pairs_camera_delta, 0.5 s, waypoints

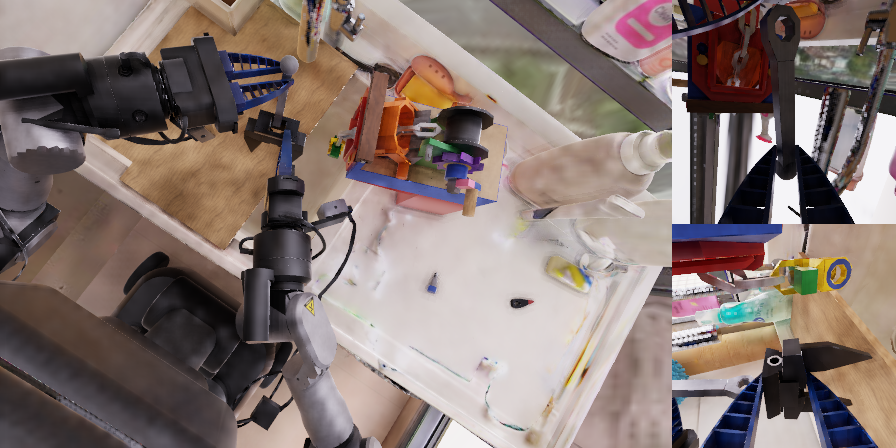R -89 -134 633, -1 -95 33, -25 32 91, 42. L -72 -198 496, 89 -28 36, -36 -91 21, 18. Camera 743, 15 -8 -98

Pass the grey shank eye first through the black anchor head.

R: position x=+0 y=+0 z=+0 rotation rx=-0.1 ry=-0.1 rz=+0.0 grip=-42 | L: position x=-2 y=-1 z=+10 rotation rx=+0.3 ry=+0.0 rz=+0.0 grip=-18
